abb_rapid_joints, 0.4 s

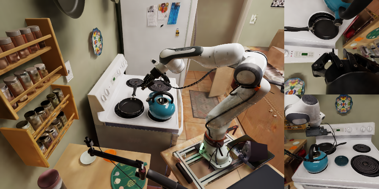R joints 16 -24 11 -138 56 133 -81, 418 338 246, 12 69 -71, -97 25 8, 42. Camera -442 732 847, 74 -34 -58, -41 -91 0
MoveAbsJ [16.2,-24.3,10.9,-138.4,56.5,132.6,-81.0], vmax, fine, tool0;
g_MoveTo 42.1;

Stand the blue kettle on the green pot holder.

MoveAbsJ [9.8,-34.6,13.7,-141.7,38.8,124.8,-64.3], vmax, fine, tool0;
g_MoveTo 48.9;
